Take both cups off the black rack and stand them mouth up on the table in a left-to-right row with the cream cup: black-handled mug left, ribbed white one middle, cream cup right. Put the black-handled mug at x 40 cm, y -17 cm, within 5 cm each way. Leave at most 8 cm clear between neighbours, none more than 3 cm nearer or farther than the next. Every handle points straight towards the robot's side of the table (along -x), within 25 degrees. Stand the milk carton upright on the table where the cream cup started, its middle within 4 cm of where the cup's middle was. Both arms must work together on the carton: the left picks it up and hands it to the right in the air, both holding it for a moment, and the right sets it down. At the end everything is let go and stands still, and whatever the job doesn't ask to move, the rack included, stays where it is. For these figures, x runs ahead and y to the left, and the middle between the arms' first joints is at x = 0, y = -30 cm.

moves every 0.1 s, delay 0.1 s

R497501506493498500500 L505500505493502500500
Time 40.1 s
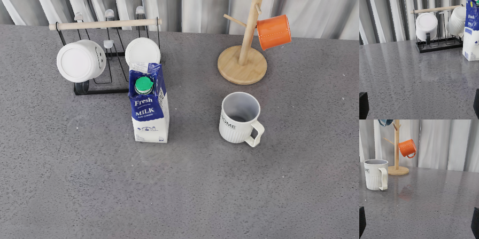C558 R568644268499501600600496501100 L424645274505509599599510494100

R494501511486497500500 L510499510486505499500
R490498521479495499500 L518492518479508498500
R487487528477494499500 L525477525478510497500
R482481537476493498500 L533468535478511497500
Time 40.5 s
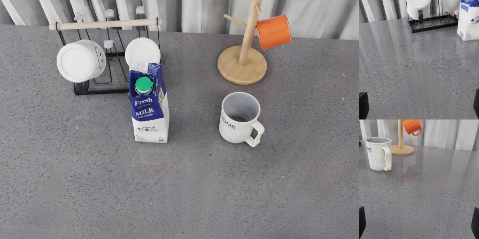C558 R566649271496522598600496505100 L427649277510530595599510487100

R479480544476492498500 L539466543478510497500
R475481552476492498500 L546465550480508497500
R472482557477492497500 L550465554482506499500
R469482563480492497500 L553464558486502501500
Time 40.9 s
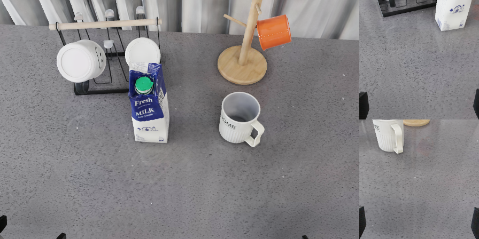C558 R560646284489552585599498515100 L440643289520556581596504473100

R467481567481493497500 L555463560490499502500
R465480569485494498500 L554462560495494502500
R465479568487494498500 L552458560499491501500
R466477565491495499500 L549456557504488500500
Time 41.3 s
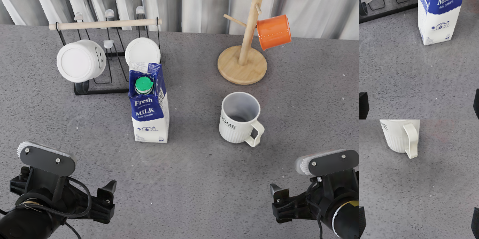C558 R551645306485573567597499523100 L460638309517569570596504473100

R467475563493495499500 L546455554507485499500
R469472557496496500500 L535457542510486498500
R470469552498496501500 L524457532511486497500
R477467538501497502500 L508460517509490497500
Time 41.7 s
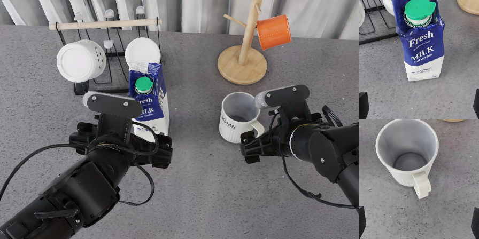C558 R541646330484582556596500528100 L478634327508568573599506484100

R482465526503498502500 L497461506508493498500
R490463510504499502500 L490462499507496499500
R495461500505499502500 L489462496507496499500
R499459494506499502500 L489462496507497498500
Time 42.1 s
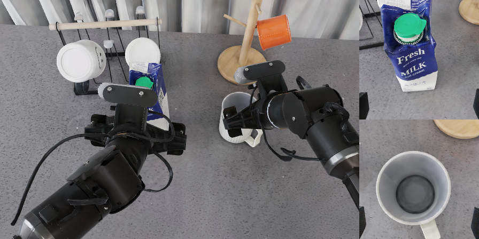C558 R535648341483584552596501530100 L481634331505567574599506488100

R500458492507499502500 L489462496507497498500
R500458492507500503500 L491467497507497498500
R500458493507500503500 L494476497505498499500
R500461494507500502500 L497489498
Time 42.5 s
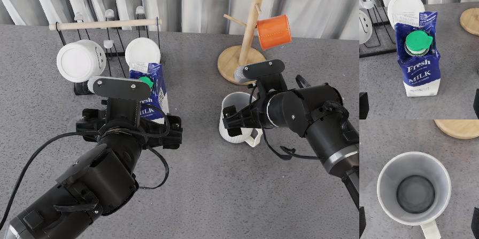C558 R535646340483584552595501530100 L479626331504563577599505491100

R500470495505500502500 L499497499
R500483496503500501500
R500494498
hold
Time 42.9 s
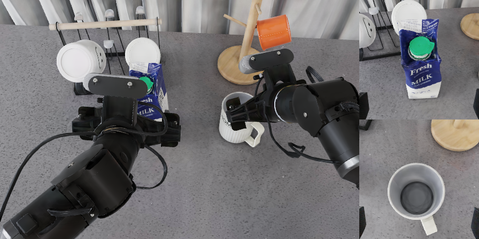C558 R535638339482581556595501530100 L479624330503562578600505492100

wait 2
R497513508 L501510512
R494524515 L502520524500499500500
R490536522 L503529536
R489543527 L503534542
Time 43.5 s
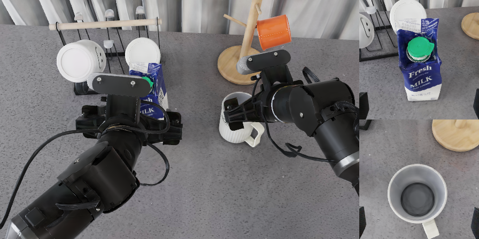C558 R534641341481581556595501530100 L479627334503563578600506492100

R490540526 L503530540
R491534524 L503525536
R493523521 L502518530
R494515518503501501500 L501513526
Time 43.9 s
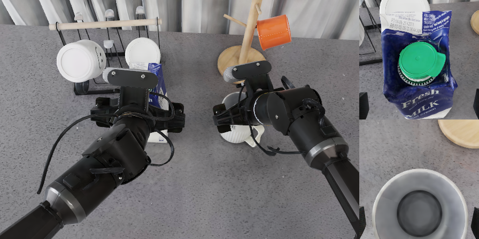C558 R531655348482582554595501530100 L480639346501563577600507493100

R496506513503501501460 L500506518501499498460
R498501509503501501460 L499501512501500498460
R499496506503500501460 L499496507501500498460
R499495505503500500460 L499494504502500498460
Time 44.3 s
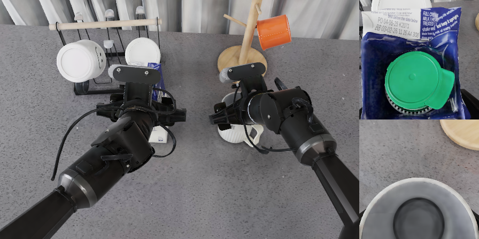C558 R530659350482582554596502529079 L481643351501564577600506493066

R500489505503500500460 L499488501501500498460
R500482505503500500460 L499481500501500498460
R500478503 L498476498501500499460
R501477502 L496474496
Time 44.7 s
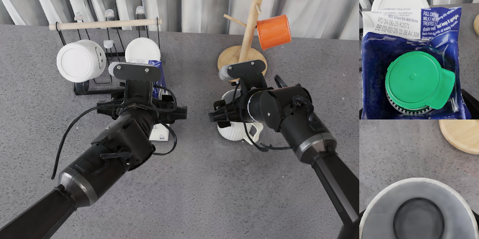C558 R530657351481581555596502529079 L481641351501563577600506493065

R501483501 L497478496
R502488501 L498483497
R502491501 L500487498
R502491501 L500489499501500497490
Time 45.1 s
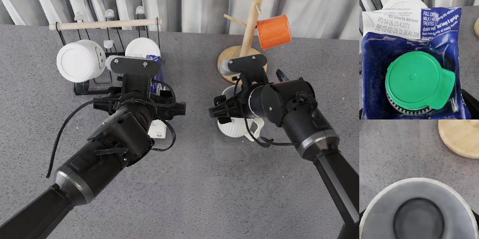C558 R529654351481582555596502529079 L480638351500564577600507494065

R501491502 L500489499501500497490
R501491502 L500490499
R501492502 L499491499
R501494501 L499494500
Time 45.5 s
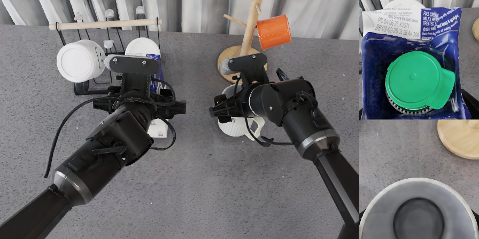C558 R530653352482581555596502529079 L481636350501563577600505494065

R501495500 L499497500
R500496500
R500498500
hold
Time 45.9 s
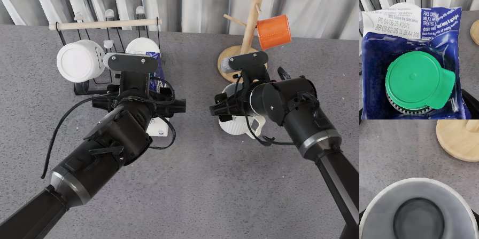C558 R530652352482581556596501529079 L481635350502563578600505494065

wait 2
R498501493499507501490 L497494497500507501490
R496502486498514501490 L494488494500514501490
R493504478498522501490 L491481492500521501490
R491506473498527501490 L492478492501524500490
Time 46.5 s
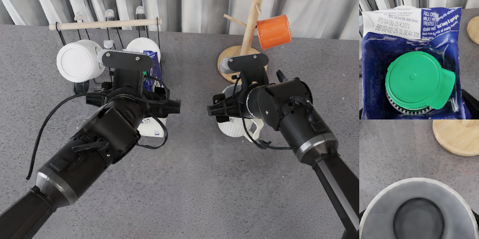C558 R528651349487581557598502520079 L478632349508564577599505486065

R492507468498531500490 L496481493502521500490
R494508465498534500490 L500485495503517499490
R498511466498534499490 L505492498502511497490
R501513469499534498490 L507497500502506497490
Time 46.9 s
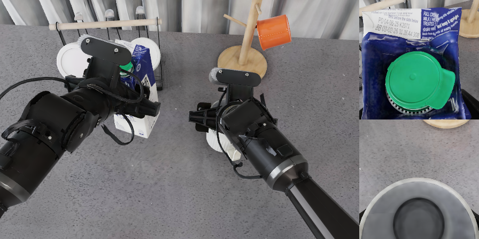C558 R521651339504581558599505486079 L474625346522564573593508465065

R506518478499525496490 L507500502501502496490
R510522485499517494490 L507501503501501496490
R513524493498509492490 L507501503501501496490
R514524497497505492490 L507500503501501496490
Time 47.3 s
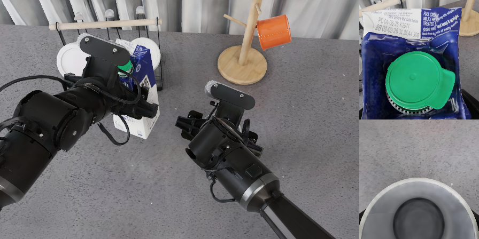C558 R517653332515581557592509462079 L474625346525564572592508462065

R513521499497503491490 L506501503501500497490
R513518499497502491490 L504502503
R512514499498501492522 L502503502
R512512499498500492522 L502503501
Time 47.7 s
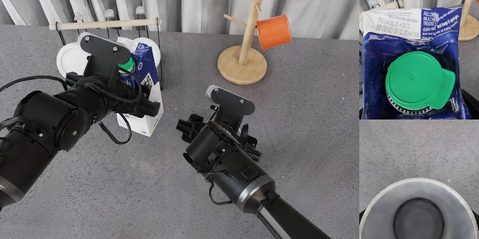C558 R517655332518581556591508459081 L476624347527563573592506461065

R510504494498498492517 L501503500
R508496489498496492500 L501502500
R506485480498491493500
R504478473498486493500
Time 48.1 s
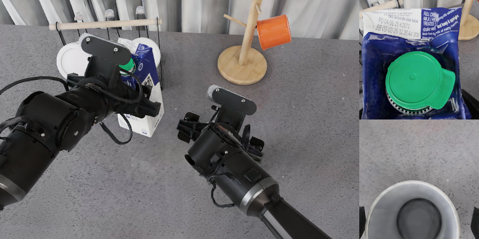C558 R517652330516580557592509462099 L476625347526563573592506462065

R502480466499478497500
R500485463501471501500
R496491461506466505500 L499491483500503500490
R495495462512464508500 L496483466500506500490
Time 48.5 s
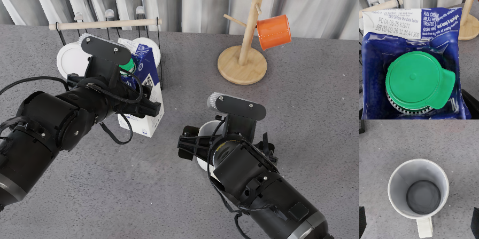C558 R516640318496578562598515487099 L476625346526563573592505462065

R495495463520466508500 L496472445500510500490
R493494464526469508500 L497465433501513501490
R492493465531473506500 L506466428500518501490
R492492466535477505500 L515470428499521502490
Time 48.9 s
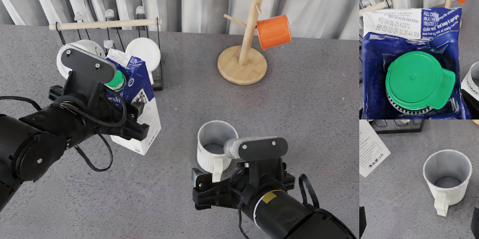C558 R515634303462559571592525529099 L474616330534562571588505453065

R492492467537481504500 L533480443498525502490
R490492466537483503500 L547489457497527502490
R491494473530487502500 L549498478497523501490
R494497481524492502500 L546503492498519501490
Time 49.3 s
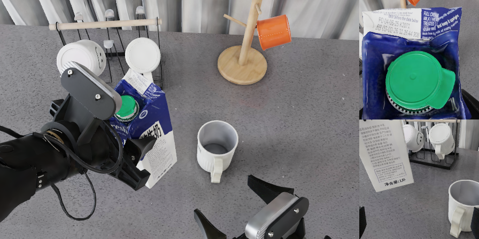C558 R515629291442525577581511557099 L484606312551561560573506432065

R494503493513496501500 L531507499497511501490
R495509501506499499500 L517508500497506501490
R495513506 L508505499497503500490
R495515507 L506503498498503500490
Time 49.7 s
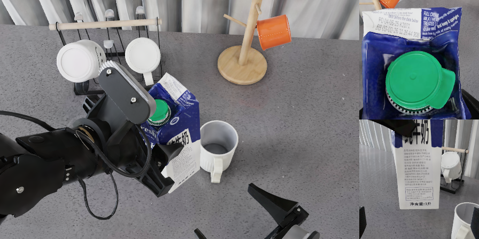C558 R514626287437510577577502563099 L492607311557562554565507424065

R495515508 L505503498497503500490
R495516508497500498500 L505503498497502500490
R496515507497500498500 L504503499
R497513505497500498500 L502503500
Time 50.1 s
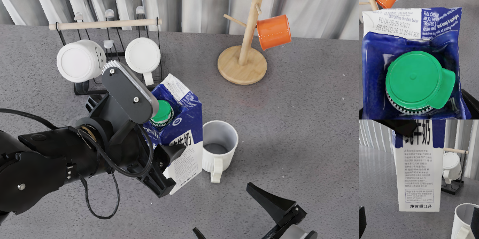C558 R513627287437510577577502563099 L493607311557563553564506423065

R498508503 L501502499
R499503502
hold
hold
